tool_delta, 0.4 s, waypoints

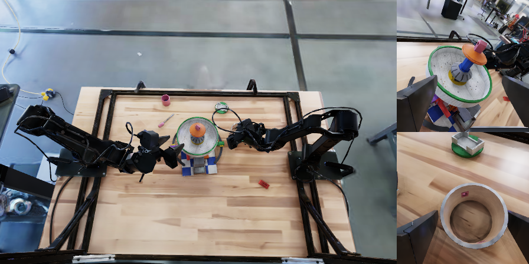R 193 997 467, -32 71 63, 90 2 44, 78. L -83 808 336, 72 35 60, 69 -45 -57, 79. Camera 1024, 1 91 42, 100 -1 0

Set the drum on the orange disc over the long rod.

R500500506500500500497 L500500501500500499501
